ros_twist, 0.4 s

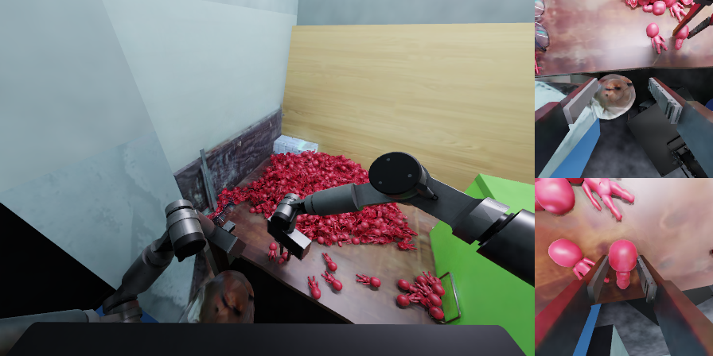R 510 -70 29, 0 0 -100, -71 -71 0, 30. L 481 117 150, 31 -20 -93, -54 -84 0, 57. Base. Camera 141 0 720, 78 0 -63, 0 -100 0

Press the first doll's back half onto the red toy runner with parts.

right_twist: {linear: {x: -0.019, y: -0.021, z: 0.179}, angular: {x: 0.56, y: -0.29, z: 0.18}}
right_gripper: {position: 0.000}
left_twist: {linear: {x: 0.000, y: 0.000, z: 0.000}, angular: {x: 0.00, y: 0.00, z: 0.00}}
left_gripper: {position: 0.057}
cmd_vel: {linear: {x: 0.000, y: 0.000}, angular: {z: 0.005}}
